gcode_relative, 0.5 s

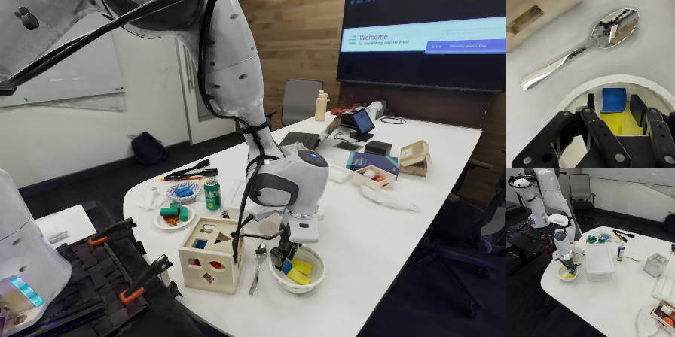R 499 -224 40, -2 16 -99, 100 0 -2, 47. Camera 81 -513 586, 64 63 -44, 69 -72 -2

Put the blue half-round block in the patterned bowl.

G91 G1 X-0.4 Y0.3 Z0.0 A0.3 B0.1 C0.1 S46.2
